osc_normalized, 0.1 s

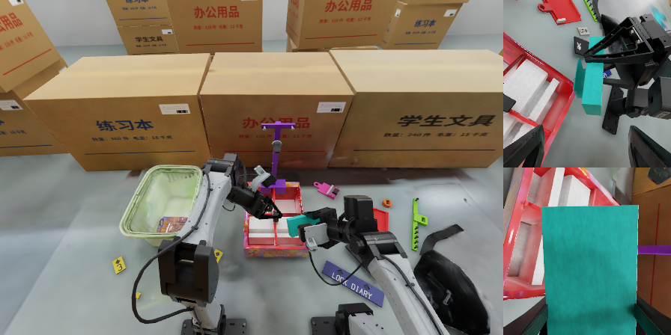R 259 -105 201, 56 52 -64, 68 15 72, 54. L 274 11 255, -13 -82 -56, -72 -31 62, 69. Camera -71 69 822, 68 1 -73, -1 -100 -2

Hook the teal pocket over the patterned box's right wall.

[-0.010, 0.004, 0.003, -0.001, -0.012, 0.008, 0.13, 0.000, 0.000, 0.000, 0.000, 0.000, 0.000, -0.39]
